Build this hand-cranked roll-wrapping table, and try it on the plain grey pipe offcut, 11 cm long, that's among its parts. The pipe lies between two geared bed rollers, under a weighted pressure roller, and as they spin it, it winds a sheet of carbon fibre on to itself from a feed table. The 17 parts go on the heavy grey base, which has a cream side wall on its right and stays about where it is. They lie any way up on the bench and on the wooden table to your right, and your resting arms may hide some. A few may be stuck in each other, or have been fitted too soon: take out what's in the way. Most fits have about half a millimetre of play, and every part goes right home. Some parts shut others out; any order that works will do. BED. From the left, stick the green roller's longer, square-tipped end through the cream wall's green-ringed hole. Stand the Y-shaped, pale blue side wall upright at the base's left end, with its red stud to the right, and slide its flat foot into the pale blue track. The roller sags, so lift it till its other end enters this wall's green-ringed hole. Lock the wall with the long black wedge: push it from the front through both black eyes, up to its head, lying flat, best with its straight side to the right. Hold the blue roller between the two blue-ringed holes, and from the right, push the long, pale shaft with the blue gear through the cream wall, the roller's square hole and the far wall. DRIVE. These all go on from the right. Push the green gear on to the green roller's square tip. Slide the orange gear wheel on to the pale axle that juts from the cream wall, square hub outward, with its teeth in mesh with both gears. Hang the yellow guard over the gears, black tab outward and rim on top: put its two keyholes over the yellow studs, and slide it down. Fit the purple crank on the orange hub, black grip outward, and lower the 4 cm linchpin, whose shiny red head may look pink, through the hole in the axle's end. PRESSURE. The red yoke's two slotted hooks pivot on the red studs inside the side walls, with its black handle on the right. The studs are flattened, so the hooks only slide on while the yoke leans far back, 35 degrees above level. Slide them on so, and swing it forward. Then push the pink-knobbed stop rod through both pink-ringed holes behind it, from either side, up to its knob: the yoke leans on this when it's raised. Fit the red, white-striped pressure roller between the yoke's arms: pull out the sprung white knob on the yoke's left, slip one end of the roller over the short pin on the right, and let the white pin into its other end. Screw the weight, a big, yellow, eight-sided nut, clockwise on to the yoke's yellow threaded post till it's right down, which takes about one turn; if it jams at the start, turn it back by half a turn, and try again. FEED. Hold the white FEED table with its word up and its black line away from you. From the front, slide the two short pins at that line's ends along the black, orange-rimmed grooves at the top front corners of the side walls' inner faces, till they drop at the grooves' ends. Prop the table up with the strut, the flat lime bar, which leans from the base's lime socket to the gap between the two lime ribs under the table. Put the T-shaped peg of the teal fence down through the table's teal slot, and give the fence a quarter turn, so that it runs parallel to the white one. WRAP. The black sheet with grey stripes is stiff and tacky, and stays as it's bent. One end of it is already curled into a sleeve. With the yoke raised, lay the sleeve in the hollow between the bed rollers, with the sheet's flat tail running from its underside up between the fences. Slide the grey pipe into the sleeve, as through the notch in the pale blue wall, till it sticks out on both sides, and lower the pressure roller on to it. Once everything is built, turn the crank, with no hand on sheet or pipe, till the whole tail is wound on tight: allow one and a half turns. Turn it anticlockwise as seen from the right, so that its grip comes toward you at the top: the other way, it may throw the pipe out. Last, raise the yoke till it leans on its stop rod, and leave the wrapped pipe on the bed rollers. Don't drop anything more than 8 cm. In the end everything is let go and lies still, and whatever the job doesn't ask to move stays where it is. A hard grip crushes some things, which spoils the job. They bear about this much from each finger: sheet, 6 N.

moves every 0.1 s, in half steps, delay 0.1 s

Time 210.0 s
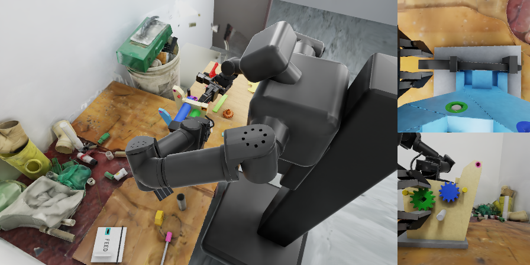C554 R505725449442497418489599504044e595680470 L504744391503600497537502593029e469650324

R499500492 L496500502
L496500502
L496500502
L496500502
L496500502
L496500502
L496500502
L496500502
L496500502
L496500502
L496500502
L496500502
L496500502
R498500498500500496490 L496500502
R498500498497500494490 L496500502
R500500498497500494490 L496500502
